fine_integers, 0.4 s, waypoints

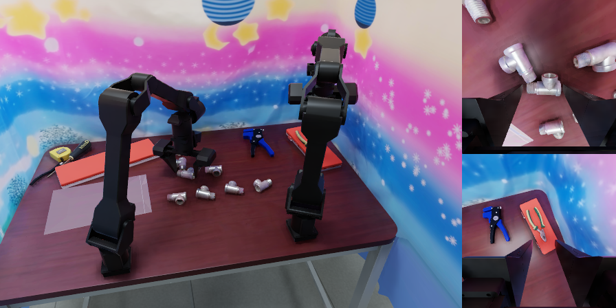R 278 -377 202, 42 -23 -88, -35 -93 7, 37. L 291 36 21, -2 1 -100, -54 -84 0, 68. Camera -549 80 676, 80 -18 -58, -22 -98 0
27797,-37717,20162,28560,-4970,7002,3720,29141,3564,2141,-30123,8786,277,6838

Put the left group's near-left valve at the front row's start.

27800,-37719,20165,28557,-4953,7008,3839,29128,3658,1565,-30135,8807,312,6901
